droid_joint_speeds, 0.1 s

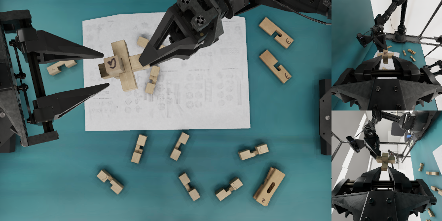R joints -32 13 17 106 71 -33, 79 34 308, -57 82 7, -4 6 -100, 19. L joints 3 -33 36 24 24 -26, 55 99 345, 22 -89 -41, -97 -23 -2, 35. Camera -4 6 698, 2 0 -100, 1 -100 0

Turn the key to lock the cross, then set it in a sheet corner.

[0.00, 0.00, 0.00, 0.00, 0.00, 0.00, 1.00, 0.03, 0.18, -0.07, -0.02, -0.11, 0.02, 0.44]
